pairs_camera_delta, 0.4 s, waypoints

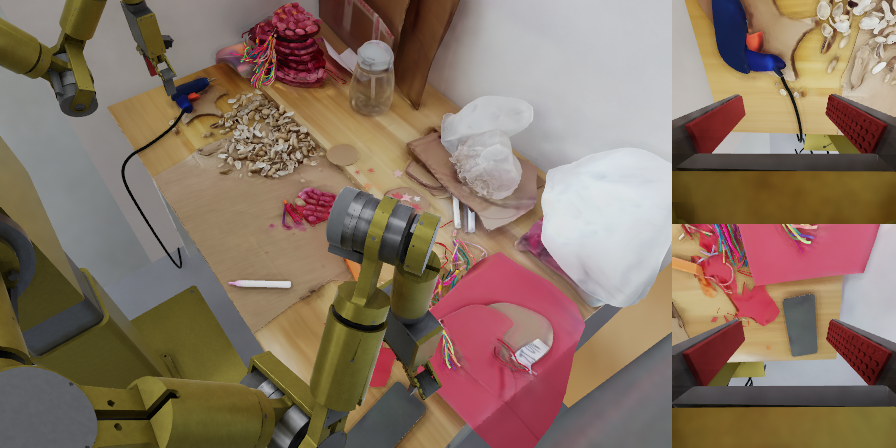R 93 223 760, 2 59 81, 56 66 -50, 83. L -426 -345 1190, 0 59 81, 60 64 -47, 83. Camera 857, 0 -59 -81

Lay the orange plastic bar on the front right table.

R: position x=-4 y=-13 z=+15 rotation rx=+0.2 ry=+5.0 rz=+6.9 grip=-3 | L: position x=+0 y=+1 z=+0
